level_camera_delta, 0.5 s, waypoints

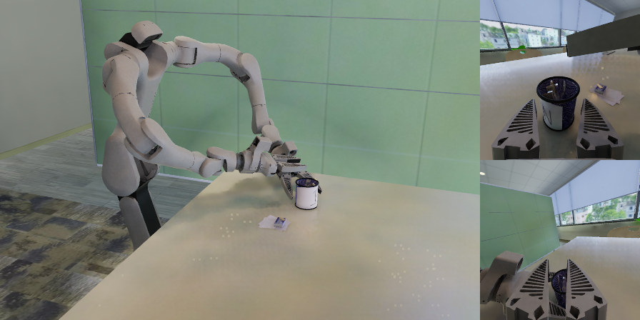R 219 670 1793, 91 18 37, 34 17 -93, 44. L 247 791 1797, 38 42 -83, -91 0 -42, 115. Camera 838, 0 34 94, 100 0 0

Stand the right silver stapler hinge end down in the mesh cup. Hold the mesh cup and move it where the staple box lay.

R466461485499500500501 L489484525499500500501
